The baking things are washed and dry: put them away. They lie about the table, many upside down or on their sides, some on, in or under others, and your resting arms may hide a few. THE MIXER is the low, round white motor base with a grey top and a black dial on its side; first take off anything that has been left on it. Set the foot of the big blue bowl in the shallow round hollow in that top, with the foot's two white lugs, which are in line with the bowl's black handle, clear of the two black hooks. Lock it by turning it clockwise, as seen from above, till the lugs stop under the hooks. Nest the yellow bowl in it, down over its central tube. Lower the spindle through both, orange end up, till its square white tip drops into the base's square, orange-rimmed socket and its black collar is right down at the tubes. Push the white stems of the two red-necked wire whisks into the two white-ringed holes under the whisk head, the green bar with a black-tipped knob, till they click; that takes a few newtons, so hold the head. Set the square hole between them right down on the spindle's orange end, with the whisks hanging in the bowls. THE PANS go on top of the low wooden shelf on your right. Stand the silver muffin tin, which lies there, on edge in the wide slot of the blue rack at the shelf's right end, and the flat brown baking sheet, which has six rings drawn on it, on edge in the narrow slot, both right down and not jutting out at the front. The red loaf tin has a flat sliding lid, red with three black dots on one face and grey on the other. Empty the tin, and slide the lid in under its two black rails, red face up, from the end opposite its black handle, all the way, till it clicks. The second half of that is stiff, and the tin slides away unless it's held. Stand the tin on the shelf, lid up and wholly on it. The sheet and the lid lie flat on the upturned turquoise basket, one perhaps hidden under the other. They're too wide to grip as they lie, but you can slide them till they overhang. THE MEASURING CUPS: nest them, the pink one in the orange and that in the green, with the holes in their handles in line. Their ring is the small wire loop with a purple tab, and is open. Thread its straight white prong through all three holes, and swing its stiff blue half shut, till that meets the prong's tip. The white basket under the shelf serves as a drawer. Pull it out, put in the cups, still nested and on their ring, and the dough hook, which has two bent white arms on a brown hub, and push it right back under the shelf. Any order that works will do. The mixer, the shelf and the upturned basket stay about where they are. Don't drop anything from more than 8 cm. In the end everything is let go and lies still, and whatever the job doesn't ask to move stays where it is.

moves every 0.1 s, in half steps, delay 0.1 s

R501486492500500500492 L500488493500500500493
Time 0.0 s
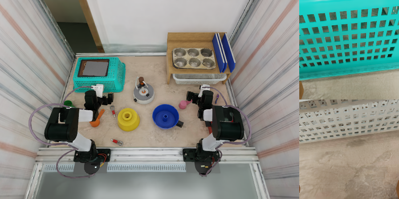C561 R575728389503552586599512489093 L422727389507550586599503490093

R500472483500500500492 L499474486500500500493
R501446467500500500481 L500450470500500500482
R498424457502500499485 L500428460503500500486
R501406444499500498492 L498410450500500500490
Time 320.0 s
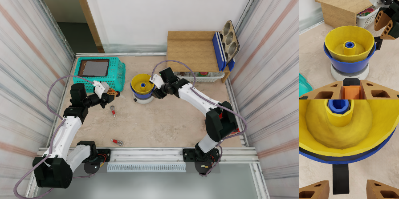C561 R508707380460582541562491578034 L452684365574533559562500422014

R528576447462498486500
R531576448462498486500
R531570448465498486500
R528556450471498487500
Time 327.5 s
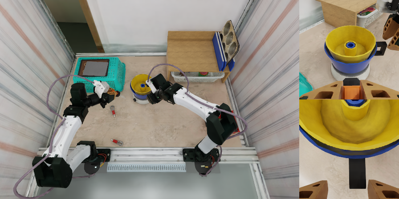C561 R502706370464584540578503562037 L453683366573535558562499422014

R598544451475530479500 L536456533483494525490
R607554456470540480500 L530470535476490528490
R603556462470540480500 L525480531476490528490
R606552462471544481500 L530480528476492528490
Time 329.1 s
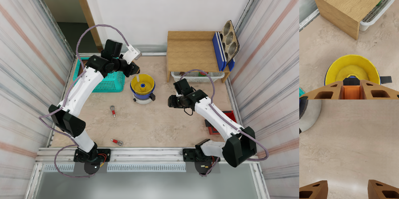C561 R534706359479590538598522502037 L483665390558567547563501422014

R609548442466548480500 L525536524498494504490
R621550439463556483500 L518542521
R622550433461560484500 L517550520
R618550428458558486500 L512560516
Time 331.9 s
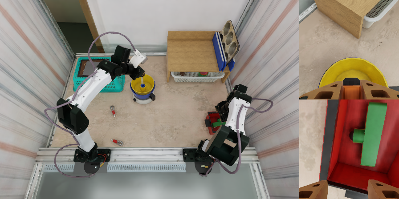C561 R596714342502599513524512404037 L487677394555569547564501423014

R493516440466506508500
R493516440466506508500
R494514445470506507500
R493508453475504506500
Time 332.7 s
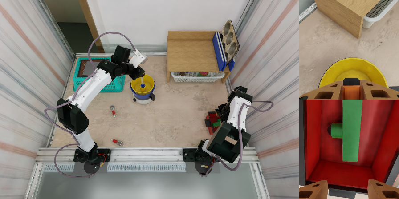C561 R596715335499600499521499402037 L487677394555569547564501423014

R496500495
hold
hold
hold
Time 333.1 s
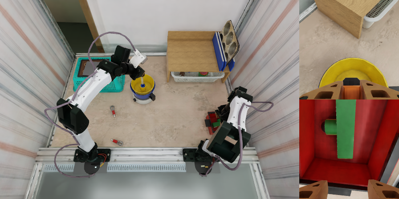C561 R595715334499600497521498402037 L487677394555569547564501423014

R501500504
R501500504
R500500503
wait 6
R500506503 L500506500
R500512503502502499500 L500510500
R501514504 L500510500
R501520504 L502506503
R500526503 L504502505
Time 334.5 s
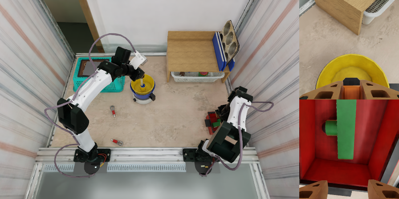C561 R596715334499600498521498402037 L487680394555570546564500423014

R498528501 L502502503
R498530501500504500500 L502506503
R498532504 L501508502
R498530504 L501510502
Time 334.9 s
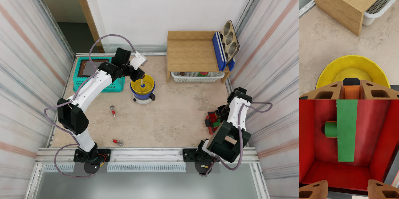C561 R596717335499600498521498402037 L487681394555569547564500423014

R498530504500506500500 L502514503
R501530504500506500500 L502520503
R500530503500506500500 L502520503
R498530501500506500500 L502522506
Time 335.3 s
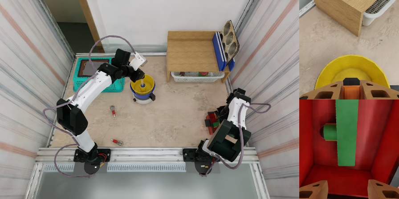C561 R596720335499600498520498402037 L487682394556569547564500423014

R497530502 L504518505
R497528502 L502516506
R498530501 L502516506
R498530501 L502518506
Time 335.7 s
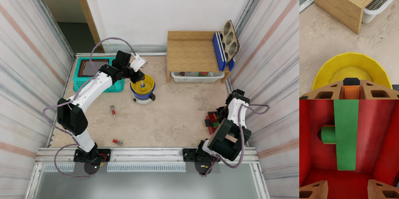C561 R596722335499600498519498402037 L487684393556569546564500423014

R498530501 L502518506
R498530501 L502518506
R498530501 L501518504
R497530500 L501516504
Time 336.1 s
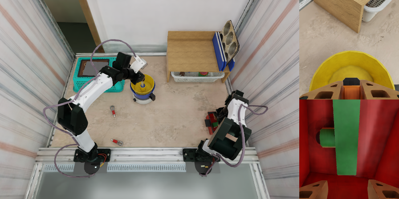C561 R596725335499600498519498402037 L487687393556569546564500423014

R497530500 L501516504
R496530501 L501514504
R496528501 L501514504
R497530500 L501514504
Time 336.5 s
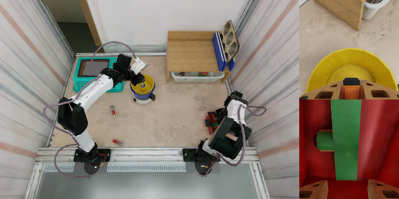C561 R596727335499600498519498402037 L487690393556569546564500423014

R497530500 L501516504
R497530500 L501514504
R497530500 L501514504
R497530500 L501516504
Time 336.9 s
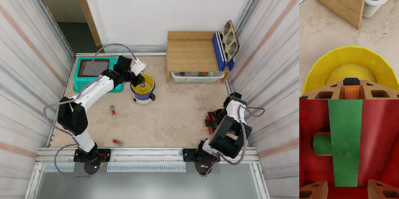C561 R596730335499600498519498402037 L487693393556569546564500423014

R497530500 L501516504
R496530498 L501516504
R497530500 L501516504
R496528498 L501516504
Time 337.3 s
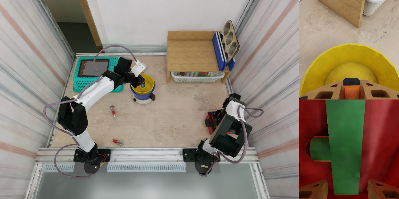C561 R596733335499600498519498402037 L487695393556569546564500423014

R494524499 L501518504
R494518499 L501518504
R496516498 L501518504
R495514496 L501520504
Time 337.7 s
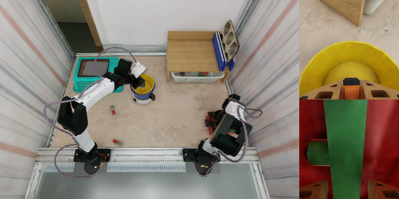C561 R596734335499600498519499402037 L487697393556569546564500423014

R495514496 L502522506
R495514496 L501522504
R495512496 L502524506
R497508500 L502526506
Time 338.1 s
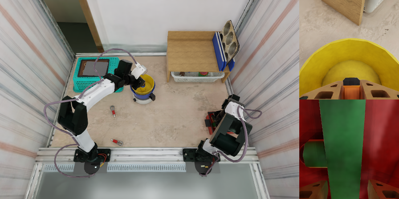C561 R596735335499600498518498402037 L487699393556568547564500423014

R497504500 L502526506
L500528507
L500530507
L500532507
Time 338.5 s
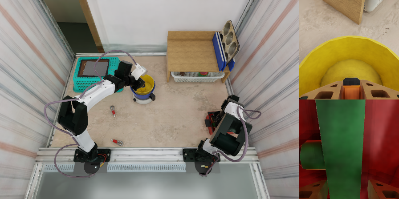C561 R596735335499600498517498401037 L487701393556568547564500423014

L502528506
L502524506
L502522506
L502520506
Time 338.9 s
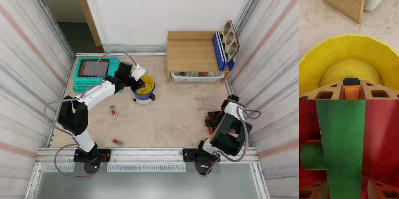C561 R596735335499600498517498401037 L487702393556568547564500423014

L502520506
L502520506
L502520506
L502516506
L500500500500500500490
hold
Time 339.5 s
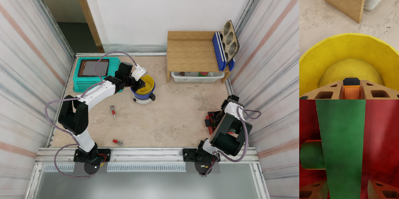C561 R596735335499600498517498401037 L487703393556568547564500423014

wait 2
R498502501500500500494 L500500500500500500523
R496502505500500500494 L500500500500500500523
R498502504500500500466 L500502500500500500519
R501502504500502500469
R502502503500502500477 L499504496
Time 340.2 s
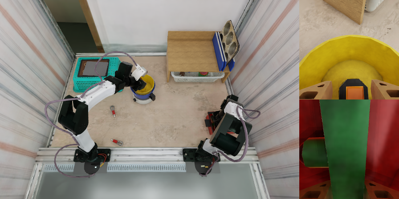C561 R595736335499600498518498402025 L487702394557567548564501423036

R502500503500502500477 L499504496
R502502503500502500477 L500502497
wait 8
R502474503 L494490495
R502446503 L491480491
R502418503 L485464486
R504394505 L483446483
R500392500 L483432483
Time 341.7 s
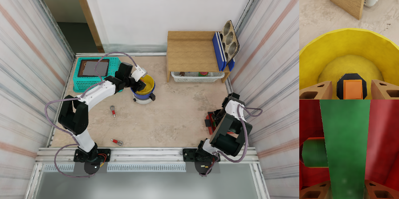C561 R596728337499600498518499402025 L486705392555571545564499423036

R480398500507494500490 L468422476499490498500
R464404504514484502490 L453418470494480499500
R465424503512484503490 L456426473496480498500
R462440516521478502490 L450450469488470501500
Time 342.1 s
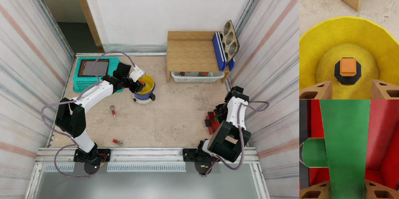C561 R593716339500600504523504403025 L482700387551574544567497426036

R456458525526470501490 L445476466482462503500
R446464535534462500490 L437494462474456504500
R442470540539460499490 L433502455472452506500
R446476545542460499490 L429510448470450507500
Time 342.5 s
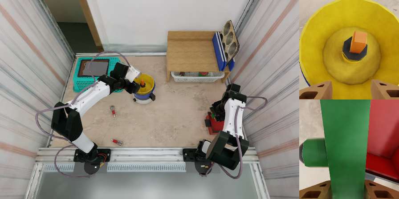C561 R585712341497599515538515408025 L475701383541580543579492439036

R449474555544460500490 L425518446469450508500
R452472563549458499490 L424520444467450509500
R451470565550458498490 L424520444467448509500
R450468567553458498490 L423522442465448510500
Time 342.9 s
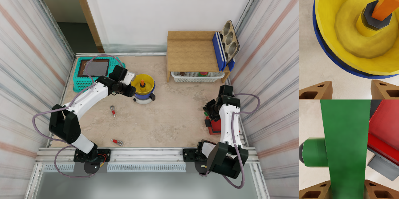C561 R577711345492596527552527419025 L468705378530588538589489456036

R449464569555458497490 L422522441465448510500
R449460572556458499490 L421522439465448510500
R448456575558456497490 L422522438465448510500
R447454576559456499490 L423524435465448510500
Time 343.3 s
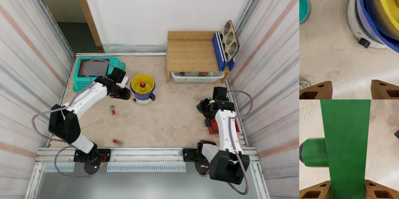C561 R569711351484590540566540437025 L459710372517594528597488479036

R446450575560456498490 L423524435467448512500
R444446576562456500490 L426524436467450512500
R442442577563456498490 L428522436467452512500
R442440577566454499490 L436520440467458512500
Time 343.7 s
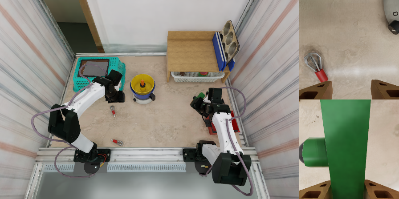C561 R561711357474582551576550459025 L450715366508598516600491503036

R441438578566454499490 L442520441469462512500
R440436577567454500490 L451518447471468511500
R438436578566454502490 L456520450474472512500
R437436573566454502490 L465514456477480509500
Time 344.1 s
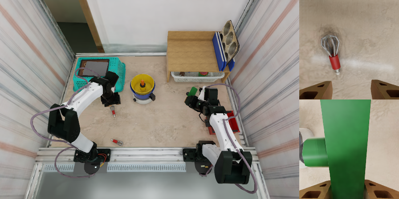C561 R551709365460569560581557488025 L443718361504600506598495521036

R436434572567452500490 L470512460482484509500
R435430567569452499490 L477508465483488507500
R434428566570452501490 L479506468486490508500
R434426556570452501490 L480504470488492507500
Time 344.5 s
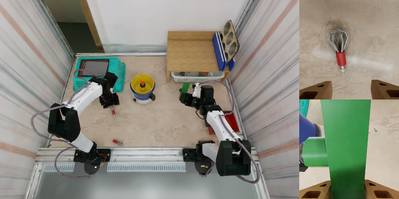C561 R544709371448559562581558512025 L442719360503600504597497525036

R434426548571452502490 L482504471488494507500
R434426538571452502490 L482504471488494507500
R434426531573452501490 L484504475489496505500
R435426520573454501490 L489502481492496506500
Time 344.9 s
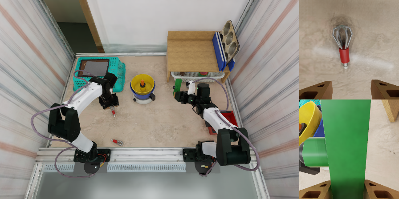C561 R535707376435547560575554539025 L441719358501600501596499527036

R435426513573454501490 L493500488
R437428502573454501490 L496498495
R438430493573454501490
R439432480574456500490
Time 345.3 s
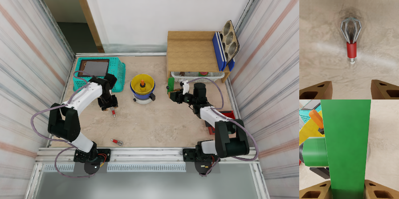C561 R526704376423534554564544563025 L439719356499600497596502528036

R439432470574456500490
R440434459574458500490 L502498503
R443436453573458501490 L502498503
R446440443573460501490 L502498503
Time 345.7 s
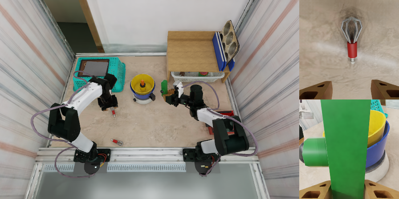C561 R517701371414524544550527583025 L439719356499600497596502528036

R448442436573460501490 L502498503
R449442431573462501490 L502498503
R450438428574462503490
R451434427575462504490
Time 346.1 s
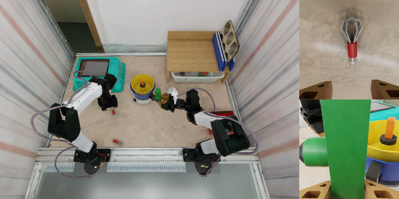C561 R509701360407518531533508594025 L439719356499600497596502528036

R451432427576464506490
R468438449563474508490
R471442454558476507490
R475446459553478508490
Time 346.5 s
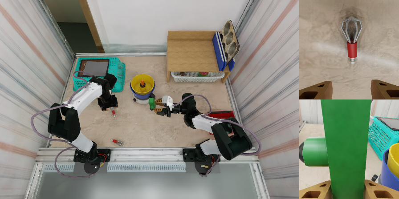C561 R502698350403513518516486598025 L439719356499600497596502528036

R474446457550478508490
R478450459546480509490
R482454466543484508490
R484458472539486509490
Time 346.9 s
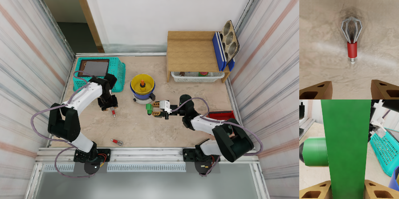C561 R498696344401511510506472596025 L439719356499600497596502528036

R487460475533488508490
R494464485528492507490
R494464485526492508490
R494464485525492507490
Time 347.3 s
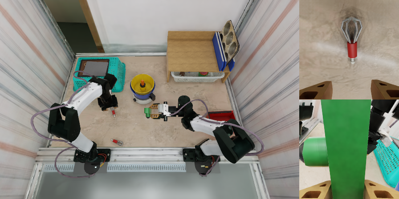C561 R496695341401510506502463593025 L439719356499600497596502528036

R490466480525490507490
R493466483522492506490
R493466488520492507490
R494466492519494509490
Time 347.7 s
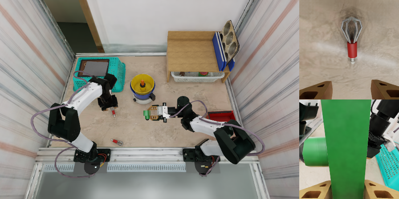C561 R495695338401511503499460591025 L439719356499600497596502528036

R495466494519494509490
R496466495516496508490
R499466498516496508490
R499466498516496508490
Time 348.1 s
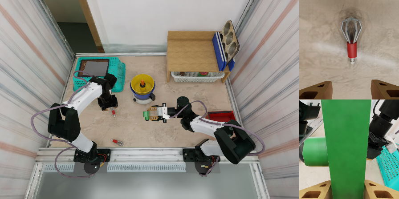C561 R494695338401511502498458591025 L439719356499600498596502528036

R499466498516496508490
R499466498513498508490
R498470501510498507490
R497474502509498506490
